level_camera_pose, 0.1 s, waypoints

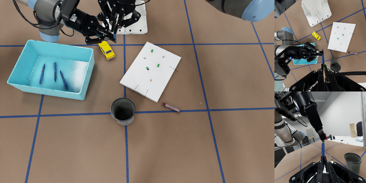R -67 529 457, 91 20 -36, -41 28 -87, 9. L -52 449 427, -25 96 -11, 91 20 -35, 9. Camera 802, 4 91 41, 100 -5 0
R483632364591520464459528413009 L487612357475596489591520465009

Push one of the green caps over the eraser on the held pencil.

R483632364591520464460528413000 L487613357475596488591520463000
